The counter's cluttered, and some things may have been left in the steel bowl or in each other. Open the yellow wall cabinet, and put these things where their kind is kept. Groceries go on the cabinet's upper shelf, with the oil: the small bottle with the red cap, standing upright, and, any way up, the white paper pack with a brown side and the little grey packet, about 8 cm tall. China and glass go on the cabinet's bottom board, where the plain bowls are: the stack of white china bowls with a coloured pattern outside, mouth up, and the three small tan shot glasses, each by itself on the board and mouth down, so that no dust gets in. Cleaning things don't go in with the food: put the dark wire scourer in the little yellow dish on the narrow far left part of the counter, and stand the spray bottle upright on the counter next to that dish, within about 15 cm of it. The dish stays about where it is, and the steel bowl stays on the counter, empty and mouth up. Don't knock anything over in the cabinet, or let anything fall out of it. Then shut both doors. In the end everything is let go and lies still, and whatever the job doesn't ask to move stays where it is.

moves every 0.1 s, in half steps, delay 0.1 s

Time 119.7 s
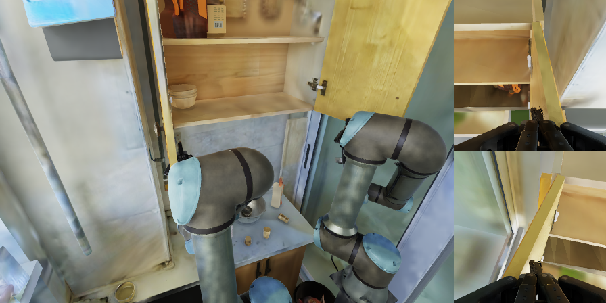C530 R620579459494418557400500490001 L460579405480419555406500465000

L492500497
L494500497
L494500497
L494498497
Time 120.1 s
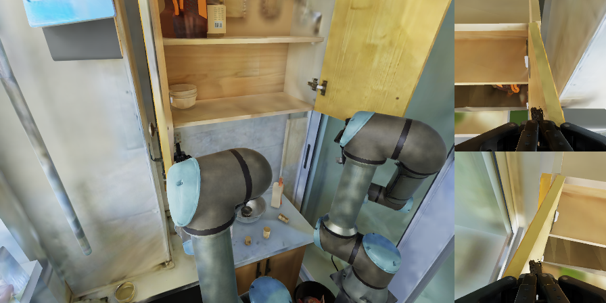C530 R620579459494418557400500490001 L458579405480419555406500465000

L494500499
L494500499
L496500498
L496498498
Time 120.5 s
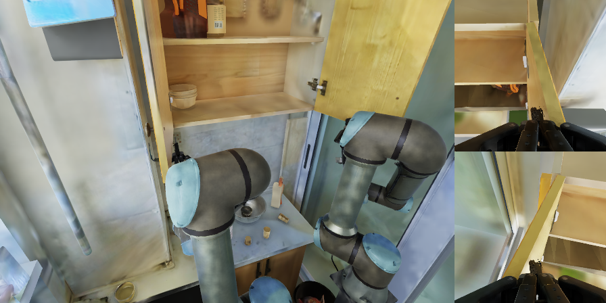C530 R620579459494418557400500490001 L457579404480419555406500465000

L496500498
L494500499
L494500497
L496498498
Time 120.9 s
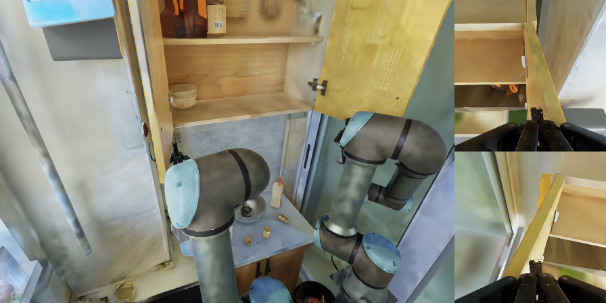C530 R620579459494418557400500490001 L456579404480419555406500465000

L496500498
L496500498
hold
hold
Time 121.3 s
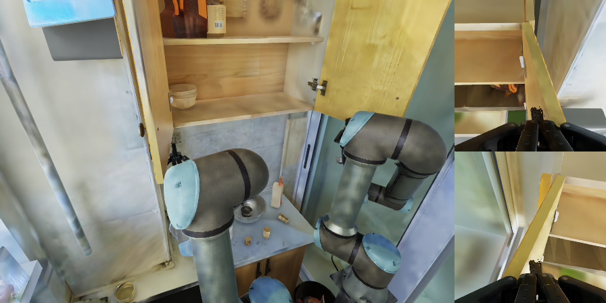C530 R620579459494418557400500490001 L456579404480419555406500465000

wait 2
R490506497 L509506505498500498500
R479512494498500500500 L517512508
R473516493 L525514512496502496500
R473516493 L525514510
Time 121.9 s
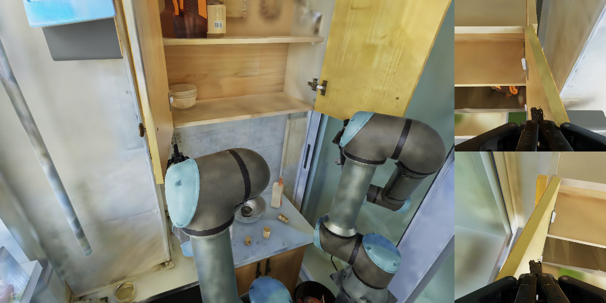C530 R618580459494419558401500490001 L457581405479420556406500465000

R473516493 L525514510496502496500
R481510496498500502500 L517510506
R482512500 L511510507495502494500
R478514502496500502500 L505512508493504493500
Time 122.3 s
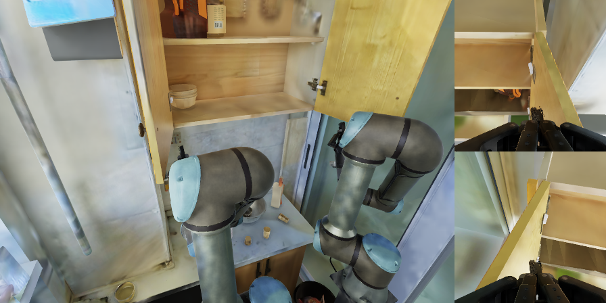C530 R614583458495419559401499490001 L461583406478421558406501466000

R472518501 L507516511491504491500
R474518501496500502500 L507516509491504491500
R474518503496500502500 L507518511491504491500
R472518503494500503500 L507518509491504491500
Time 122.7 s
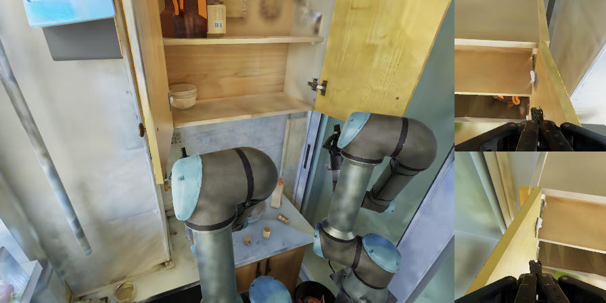C530 R609586458496420560401498490001 L462586408475426562405505468000

R480514502 L505512508493504493500
R482516504 L503512508493504493500
R480518504496500500500 L501514510493504493500
R474520505494500501500 L501518512493502491500
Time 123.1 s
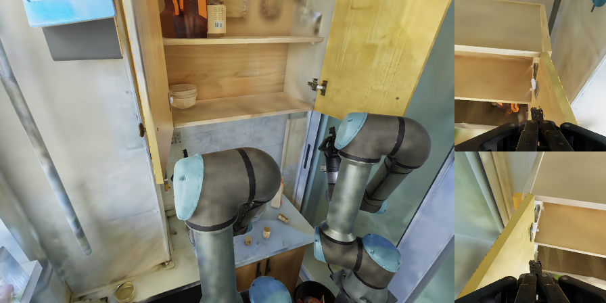C530 R605589458496422562401497490001 L463589410473430567405508470000

R474520503494500501500 L501518512493502491500
R476520504494500501500 L501518512493504491500
R476522504494500501500 L501518512491504493500
R476520504494500503500 L501518512491504493500
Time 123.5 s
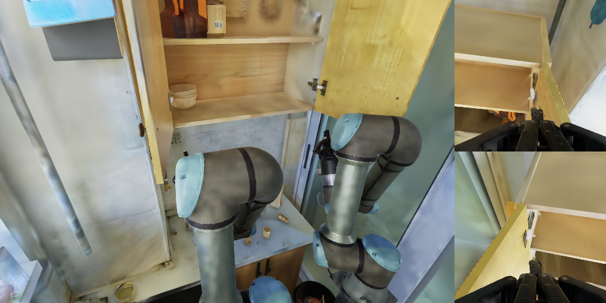C530 R600592459497424565401496490001 L463592412471435570405512472000

R476522504494500501500 L501518512491502491500
R476522502494500501500 L499518512493502491500
R478524504494500499500 L499518512493502491500
R476524502494498501500 L497520512493504491500
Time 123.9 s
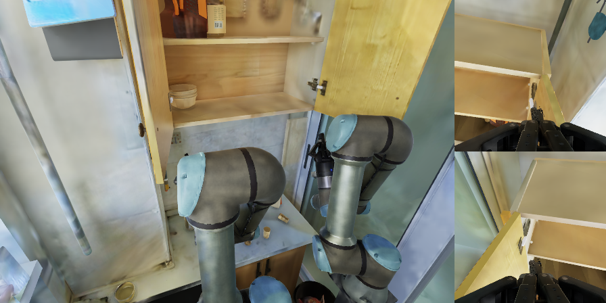C530 R596596460497427568401495490001 L463595415468441574405516472000

R478524502494498501500 L499522512491504491500
R478524502494498501500 L499520512491504491500
R478524502494500501500 L499520512491502493500
R484516504 L501512508495502494500
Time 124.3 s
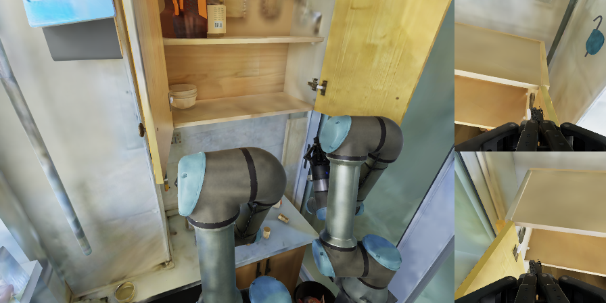C530 R592601460496429571401494489001 L462599417467447578406520473000

R484516502496500498500 L501514508495502494540
R486520501494498499500 L499518510495502492540
R480526502494498499500 L497522512493502491540
R482526502494498499500 L497522514491502491527
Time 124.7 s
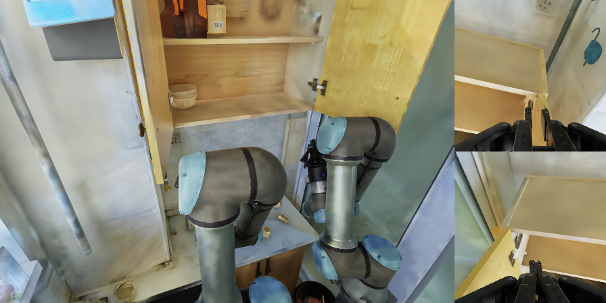C530 R589604461496432573401494489001 L462602419465451580406523474021

R480526502494500499500 L499522514491502491514
R482526502494500499500 L499522512493502491500
R480528502494498499500 L499522512493502491500
R488518501 L499516508493502495500
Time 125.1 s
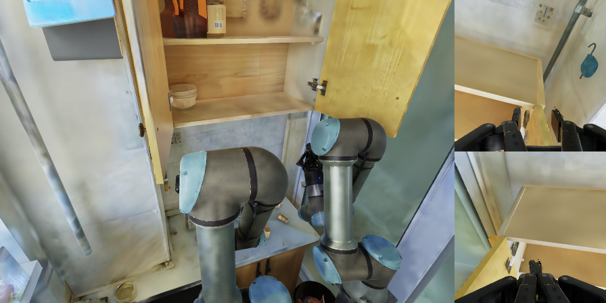C530 R585609461495435576401495488001 L462606421464457583407527474042

R486520501496498498540 L501516508493502495500
R486522501496500498540 L501516508493502493500
R484530502494498499540 L499522512493502491500
R484528500494498499540 L499522512493502491500
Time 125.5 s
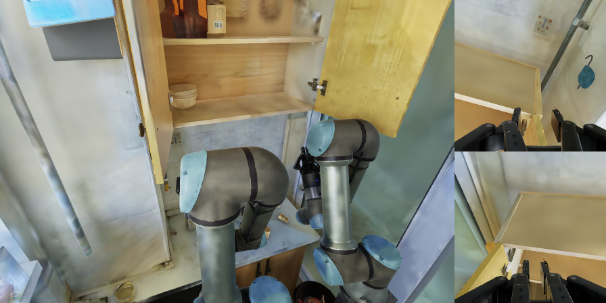C530 R582613461493437577401495487024 L462610423463462585408530473042

R484528500494498499536 L499524512493502491500
R482528500494498499523 L499524512493502491500
R484528502494498499510 L499522512493502491500
R490520501 L501516510493502493500
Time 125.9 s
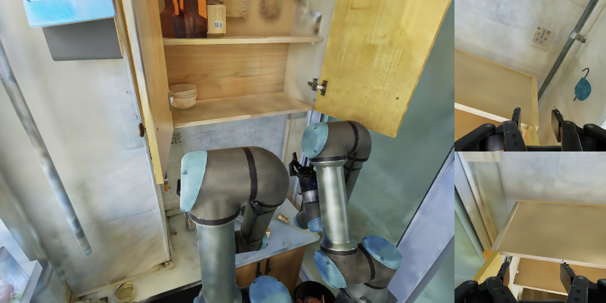C530 R579618461492440580401495486067 L461614425462468587410534473042

R490520501496498498500 L501516508493502493500
R490524501496498496500 L501518508493502493500
R484530500494498497500 L501524512493502491500
R486530499494498497500 L501524512493502491500
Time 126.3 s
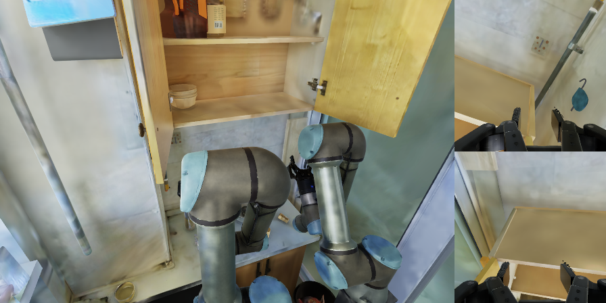C530 R577622462490443581401496485067 L461617427461474588412538473042

R484530500494496499500 L501524512493500491500
R486530501496496496500 L499526512491500491500
R484530500496496496500 L501526512491502491500
R490520501 L501516506495502494500
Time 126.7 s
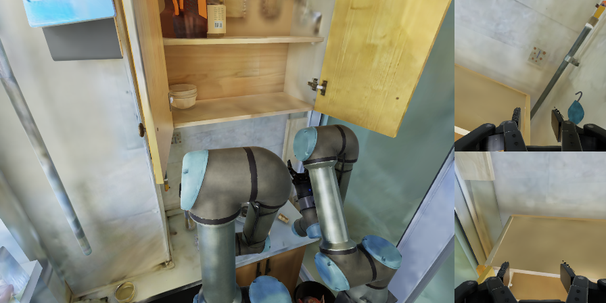C530 R575628462487446583401498483067 L461622429460481590414542471042

R490520499496498498500 L501514506495502494500
R490522499494498499500 L501518508495500492500
R488530499494498499500 L501526512493500491500
R488530499494498497500 L501526512493500491500
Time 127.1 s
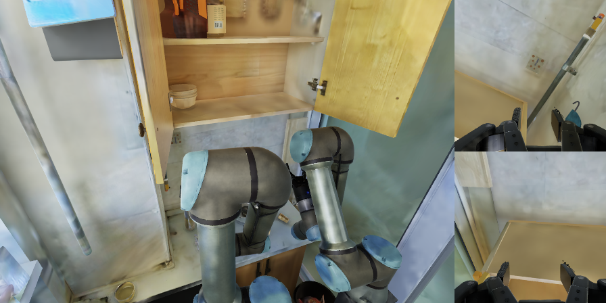C530 R573632462485449585402498482067 L461625431460485591416545470042

R488532499494498497500 L501526512491502491500
R486530499494496497500 L501526512491502491500
R486530499494496497500 L503524510493502491500
R490520499 L501516506495500492500
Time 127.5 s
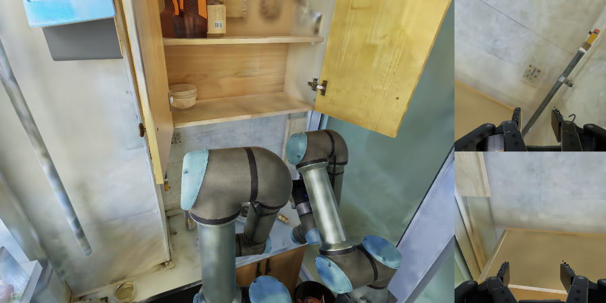C530 R570638462483453586402499480067 L461630433460492592418548469042

R492522499496498498500 L503518508495500492500
R490524499496498498500 L503520508493500493500
R488530499494498497500 L503526510493500491500
R488530497494496497500 L503526510493500491500
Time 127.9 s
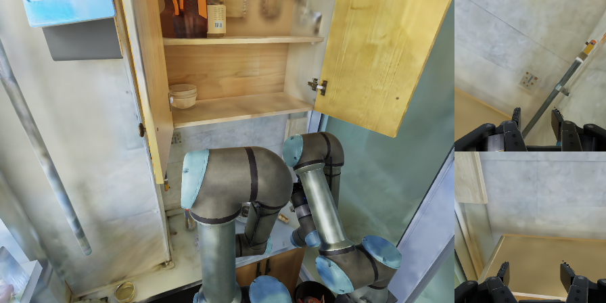C530 R568642462481456587402500479067 L462633435460498592421551467042

R488530497494496497500 L503526512493500491500
R488532497494496497500 L503528512491502491500
R488532499494498497500 L503526510491502491500
R492522499 L501516506495500494500
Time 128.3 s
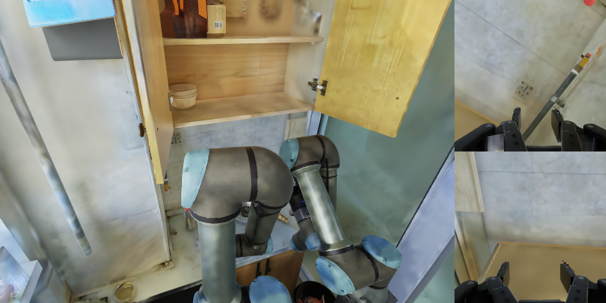C530 R566648461478460589403501476067 L462638437461505592424554464042

R492520499496498498500 L503516506495500494500
R490522499494498499500 L503520508495500492500
R488530497492496497500 L505526510493500491500
R488532497494496497500 L505526508493500491500
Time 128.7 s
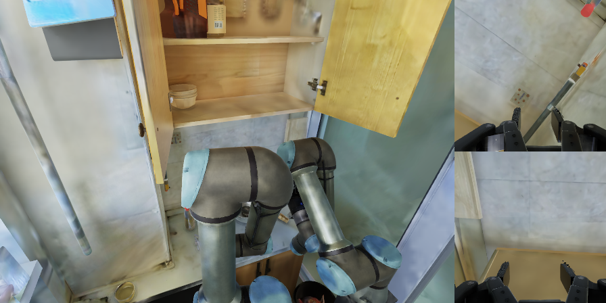C530 R564652461476463590403502475067 L462642438461510592426556463042

R488532497494496497500 L505528508491500491500
R488532499494496497500 L505528508491500489500
R488530499494496497500 L505526508493500491500
R492522499 L505516506495500494500
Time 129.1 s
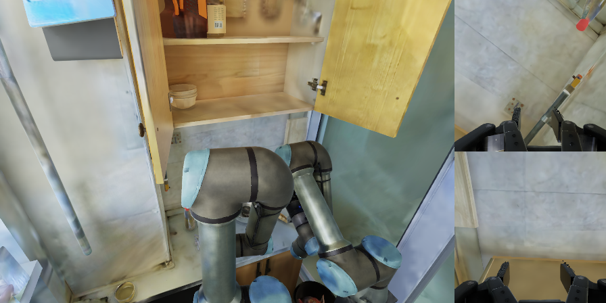C530 R562658461473467591404503472067 L463647440462517591430559459042

R494520499496498498500 L505518506495500494500
R490524499494498497500 L507520505493500493500
R488530499494498497500 L507526507493500491500
R488532497494496497500 L507528507493500491500
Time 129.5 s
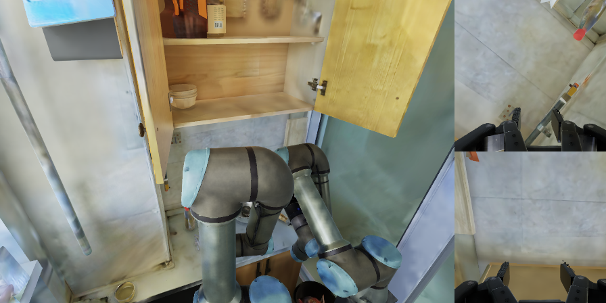C530 R560662460471471591404503471067 L464651441462522590433560457042

R490532497494496497500 L507528507493498491500
R488532497494496497500 L509528507491498491500
R488530499494498497500 L509526505491500491500
R492522499 L504518504495500492500
